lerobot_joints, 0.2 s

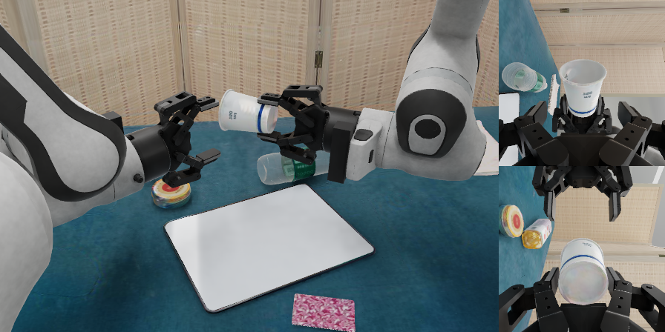R joints 12 26 -13 -138 119 93 62, 546 -45 177, 48 88 1, -1 0 100, 55. L joints 51 31 -50 -145 -119 117 46, 514 46 177, 60 -80 0, 0 0 100, 85. Camera -158 51 522, 85 -8 -53, -9 -100 0
{"right_j1.pos": 12.3, "right_j2.pos": 25.7, "right_j3.pos": -13.0, "right_j4.pos": -137.7, "right_j5.pos": 119.5, "right_j6.pos": 93.2, "right_j7.pos": 62.4, "right_grip.pos": 65, "left_j1.pos": 50.9, "left_j2.pos": 31.2, "left_j3.pos": -49.8, "left_j4.pos": -145.5, "left_j5.pos": -118.9, "left_j6.pos": 117.0, "left_j7.pos": 45.7, "left_grip.pos": 100}

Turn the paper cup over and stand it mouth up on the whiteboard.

{"right_j1.pos": 12.3, "right_j2.pos": 25.6, "right_j3.pos": -13.1, "right_j4.pos": -138.1, "right_j5.pos": 119.2, "right_j6.pos": 93.4, "right_j7.pos": 62.5, "right_grip.pos": 65, "left_j1.pos": 48.5, "left_j2.pos": 32.8, "left_j3.pos": -49.5, "left_j4.pos": -143.0, "left_j5.pos": -120.3, "left_j6.pos": 118.3, "left_j7.pos": 45.7, "left_grip.pos": 100}
